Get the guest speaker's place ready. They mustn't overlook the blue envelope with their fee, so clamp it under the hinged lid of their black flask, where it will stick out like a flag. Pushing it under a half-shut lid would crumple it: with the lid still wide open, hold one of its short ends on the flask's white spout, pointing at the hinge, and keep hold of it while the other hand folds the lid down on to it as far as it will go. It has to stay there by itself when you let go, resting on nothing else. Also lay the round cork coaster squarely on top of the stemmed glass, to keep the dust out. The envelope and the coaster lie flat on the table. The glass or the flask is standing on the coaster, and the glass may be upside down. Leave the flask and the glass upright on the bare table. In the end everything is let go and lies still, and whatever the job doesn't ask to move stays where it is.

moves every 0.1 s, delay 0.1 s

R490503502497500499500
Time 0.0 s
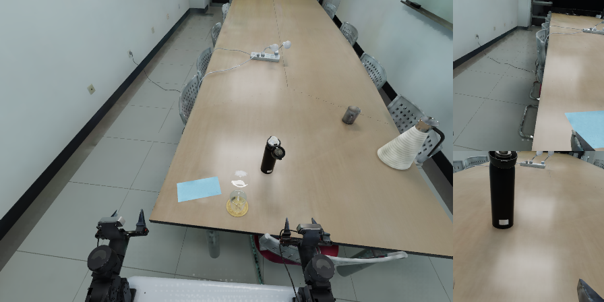C548 R568680328506508600600496495088 L413675334496502600600498504088

R480505504494501498500
R476504506492503497500
R476500507493505497500
R473501508493505498500
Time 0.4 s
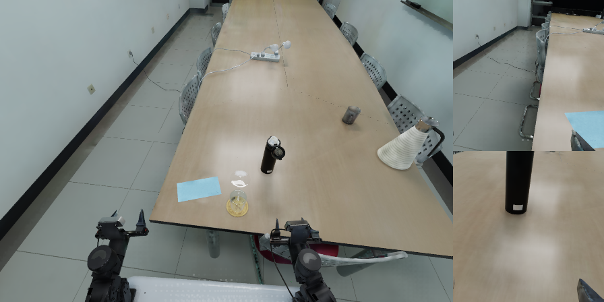C548 R559685329503519598600491498088 L413675334496502600600498504088

R471501508494505499500
R469502509496505500500
R468502509498505501500
R478500507500504502500
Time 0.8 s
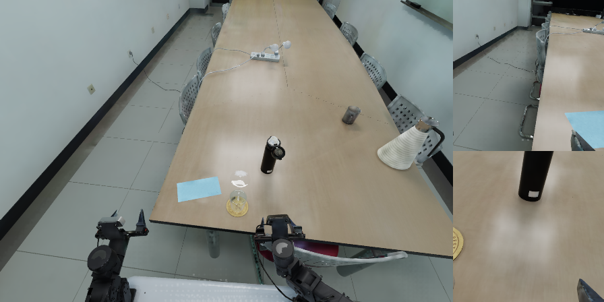C548 R547688332507530595599485497088 L413675334496502600600498504088

R477499506502504504500
R471502507504504504500
R474502507504503504500
R475500507508504505500
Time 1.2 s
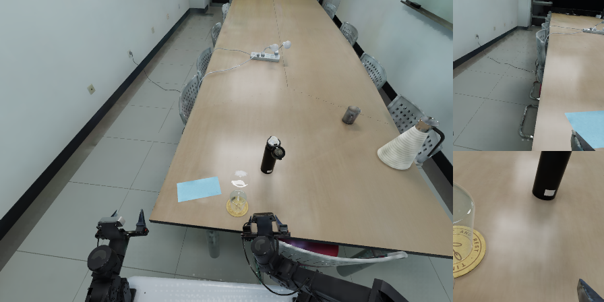C548 R536691335509530595599485495088 L413675334496502600600498504088

R471501508511504506500
R478499506509503506500
R481495506510503507500
R481498505510503505500
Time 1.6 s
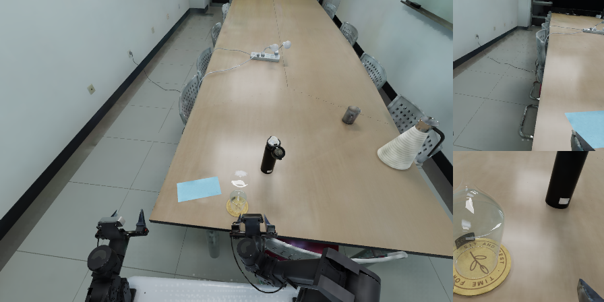C548 R526693337510522597599490492088 L413675334496502600600498504088

R480500504509502504500
R489496503507502504500
R491496503506502504500
R491498502505502503500
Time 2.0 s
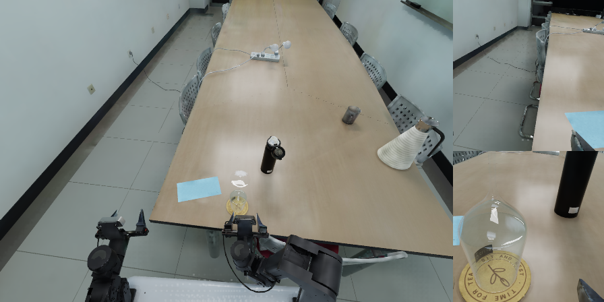C548 R520693339510513599599495490088 L413675334496502600600498504088

R491499502504501502500
R493499501504501502500
R494499501504501502500
R494499501504501502500
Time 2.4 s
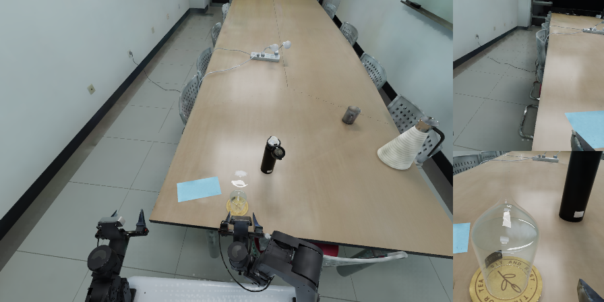C548 R516694340511508599599498489088 L413675334496502600600498504088

R494499501503502502500
R495499501503501501500
R498499500
hold
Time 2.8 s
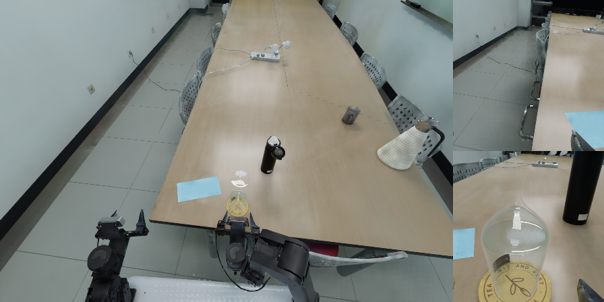C548 R514694340511505599599500489088 L413675334496502600600498504088

hold
hold
hold
R500502514
R499504528
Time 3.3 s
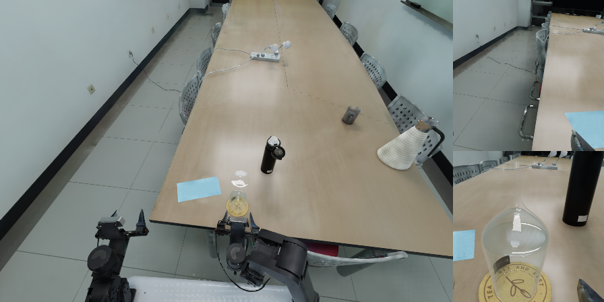C548 R514694341512504599599500488088 L413675334496502600600498504088

R498504525
R498503521
R499502520
R500501521
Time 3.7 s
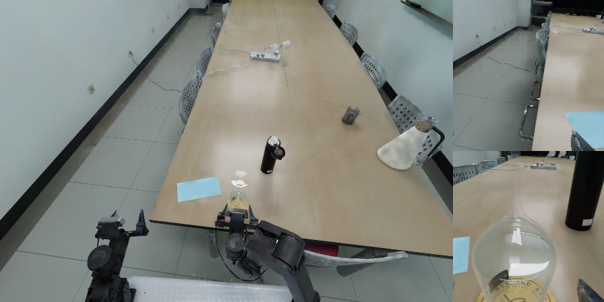C548 R514695350513504599599501487088 L413675334496502600600498504088

R499502513
R499502511
R500501510
R500501511
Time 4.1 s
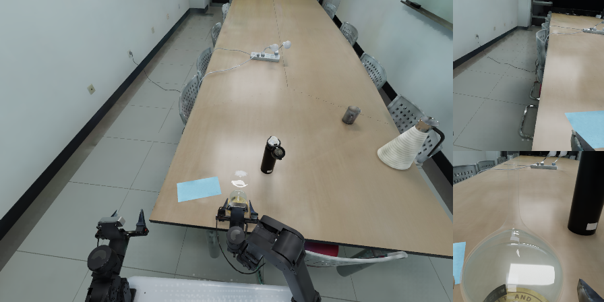C548 R515695355513504599599500487088 L413675334496502600600498504088

R500501509
R499501508
R500501508
R500501509
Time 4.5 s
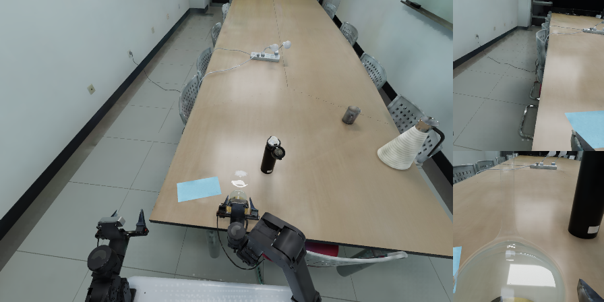C548 R515695358513504599599500487088 L413675334496502600600498504088

R499501506
R499501503
hold
hold
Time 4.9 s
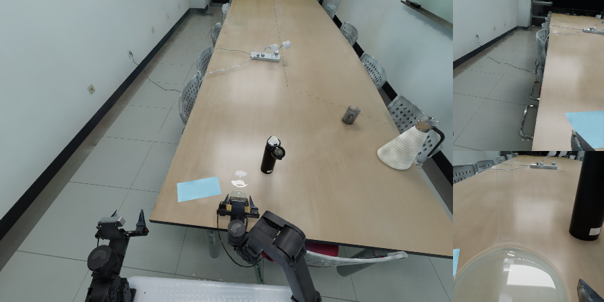C548 R515695360513504599599500487088 L413675334496502600600498504088

hold
R498501503500500500495
R497500504500500500495
R498500503500500500484
R500500501500500500484
R500500500500500500484
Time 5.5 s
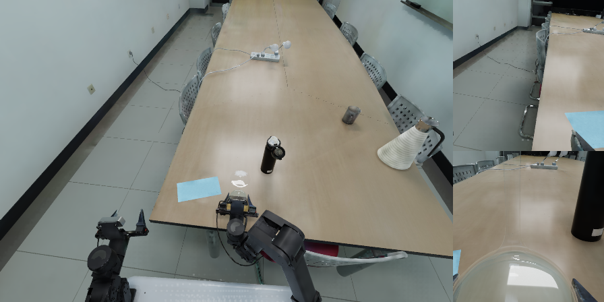C548 R514695361512504599599500487077 L413675334496502600600498504088

R500500500500500500484
R500500500500500500492
R500500500500500500492
R502485500500500499492
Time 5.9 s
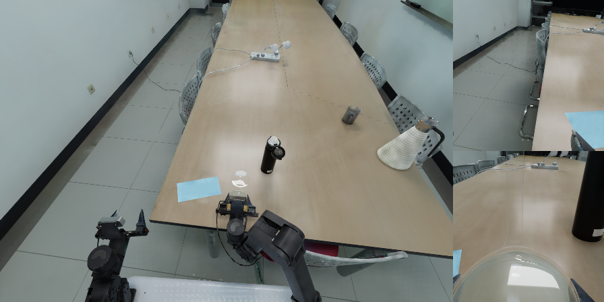C548 R514695361512504599599500488075 L413675334496502600600498504088

R504469500
R517466502501502499490
R528473503501503498490
R533483503500504496490
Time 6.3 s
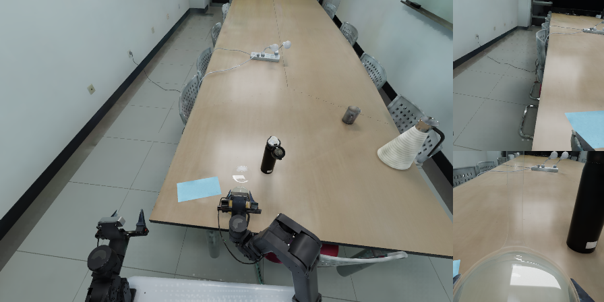C548 R518688361513505599599497487075 L413675334496502600600498504088

R533485503501503497490
R534486504502502497490
R536486504502502497490
R523487503503502498490
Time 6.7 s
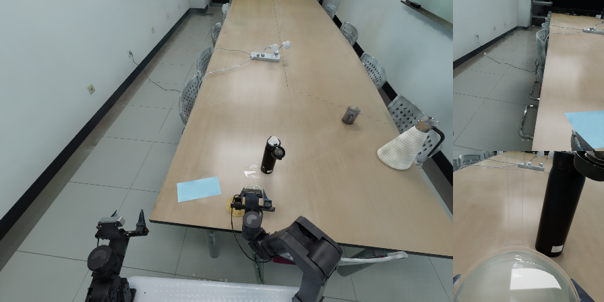C548 R532685362518506598598490483075 L413675334496502600600498504088

R522487503503502498490
R528487503503502498490
R538484504503503498490
R524487503503502499490
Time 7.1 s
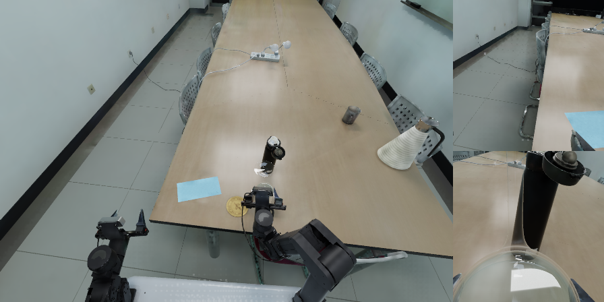C548 R543683363522506597597485479075 L413675334496502600600498504088

R521488504503501498490
R526487505503501497490
R537485506503503496490
R524486504503502498490
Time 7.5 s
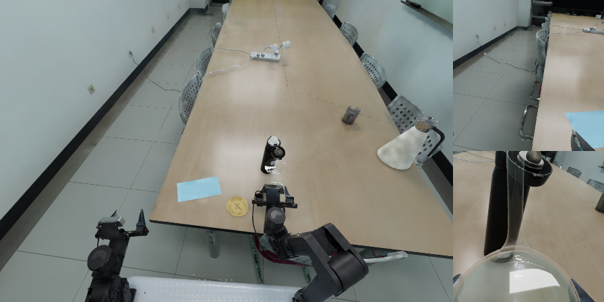C548 R555681364526505596595480475075 L413675334496502600600498504088

R522488505503501498490
R527487507503501497490
R536485508504502496490
R523486505504501497490
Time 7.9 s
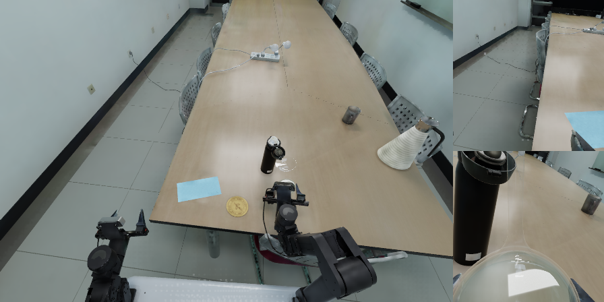C548 R566680366530505595593476472075 L413675334496502600600498504088

R521485507504500497490
R526484509504501497490
R536483511504503496490
R523484507505502497490
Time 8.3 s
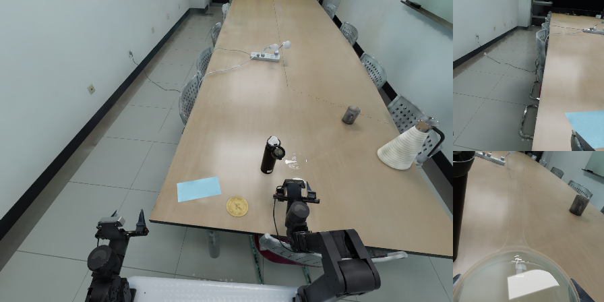C548 R577679368533504594591472470075 L413675334496502600600498504088

R521486509504500497490
R526485511504500496490
R536483513505503495490
R523485508504502496490
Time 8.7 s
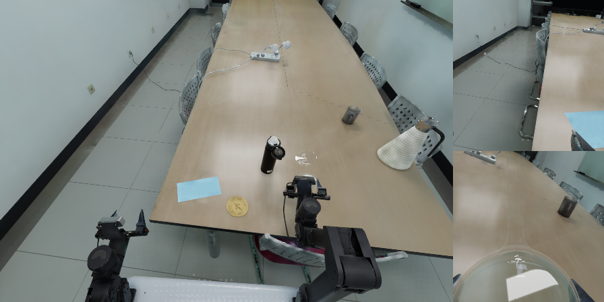C548 R588678371536503593589468467075 L413675334496502600600498504088

R521484509504501496490
R526483512505501496490
R536483513505502495490
R523486508504502496490
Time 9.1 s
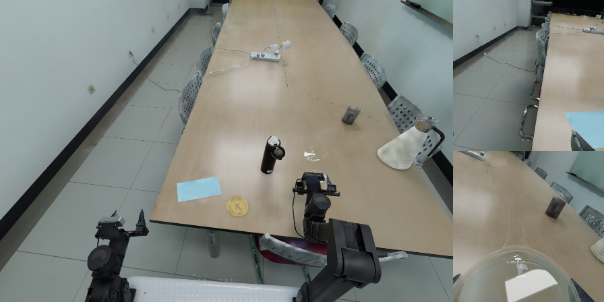C548 R599677374539502592586464464075 L413675334496502600600498504088

R521484509504501495490
R526484512504501495490
R537483513504502494490
R524485508504502496490
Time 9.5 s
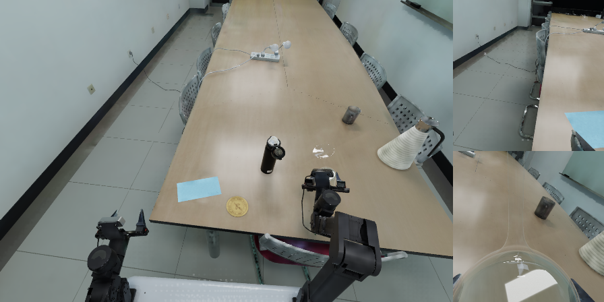C548 R610675377542500591583460462075 L413675334496502600600498504088

R522485509504501495490
R525484512504501495490
R531483511504502494490
R525484508504502495490
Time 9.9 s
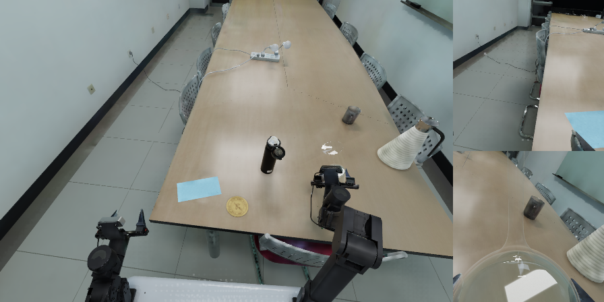C548 R621675381544498590581457460075 L413675334496502600600498504088

R511486505496501479490
R502487503487501464490
R498486502482502453490
R499486502481502451490
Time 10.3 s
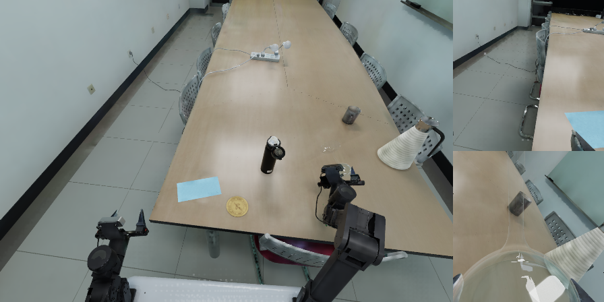C548 R626675381545498589565432466075 L413675334496502600600498504088

R499485502482502450490
R499485501481502450490
R499485501481503449490
R499484501482503449490
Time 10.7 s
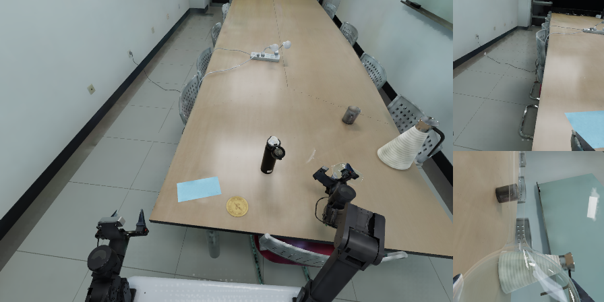C548 R626675382544499590514401492075 L413675334496502600600498504088

R499484501482502450490
R499484501482502450490
R500485501481503449490
R500485501481503449490
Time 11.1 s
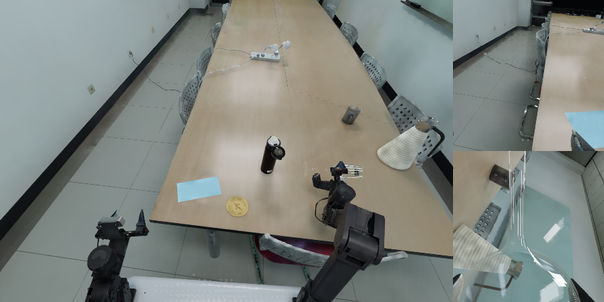C548 R625675382543500590457412520075 L413675334496502600600498504088

R500486501482503449490
R500486501482502450490
R500485501482502450490
R499484500481503449490
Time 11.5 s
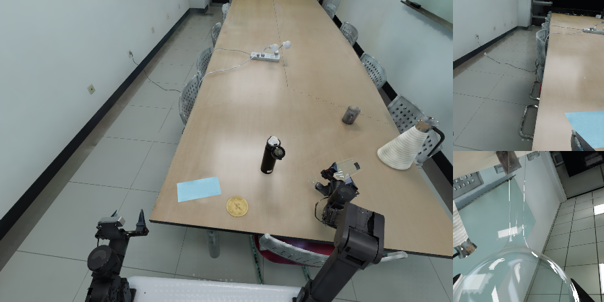C548 R625676382543501590418460540075 L413675334496502600600498504088

R500491500490502466490
R500497500498501483490
R500500500503500494490
R500498500504500496490
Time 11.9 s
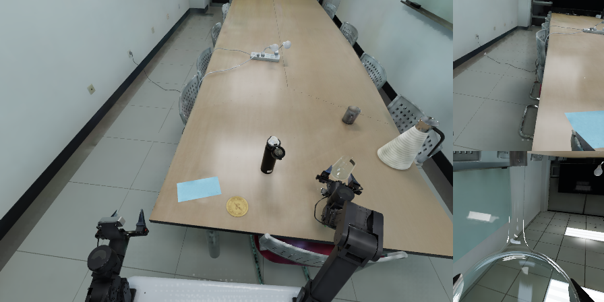C548 R625678382543501590410496543075 L413675334496502600600498504088

R500497500504500497490
R500500500503500498490
hold
R500502500
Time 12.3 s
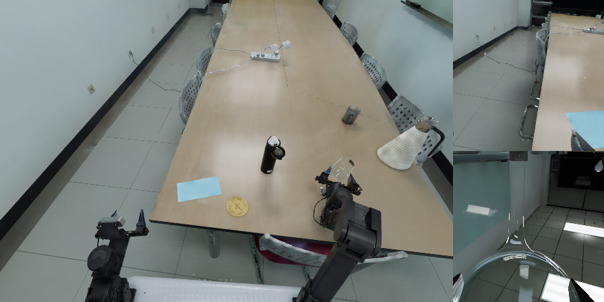C548 R625678382543497590410498543075 L413675334496502600600498504088

R500505500
R500508499
R500507500
R500507500
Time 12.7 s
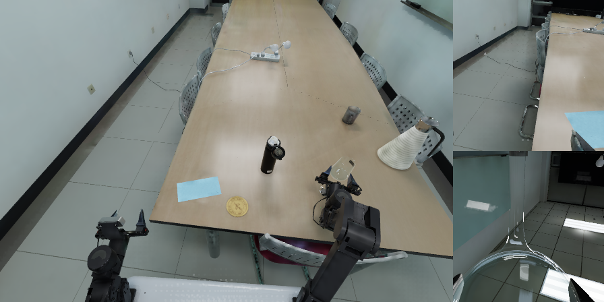C548 R625678382543494590410498543075 L413675334496502600600498504088

R500507500
R500507500
R500507500
R500507500
R500507500
R500506500
R500506500
R500506500
R500506500
R500505500
R500505500
R500505500
R500504500
R500504500
R500504500
R500504500
R500504500
R500504500
R500503500
R500504500
R500504500
R500503500
R500503500499500501514
R500504500499500501513
